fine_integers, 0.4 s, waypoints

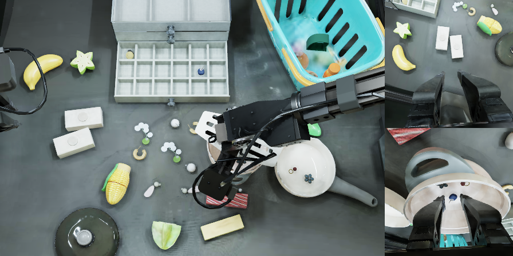R 40 -103 16, 20 -11 -97, 45 89 -1, 25. L 43 295 136, 15 -44 -89, -95 -30 -1, 20. Camera -254 -2 850, 36 -1 -93, 0 -100 1
4016,-10293,1579,6671,28391,-957,2455,4254,29489,13614,22656,-16564,5647,2039

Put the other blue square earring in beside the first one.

4062,-10296,1179,6669,28384,-910,0,4254,29497,13603,22656,-16570,5645,2048
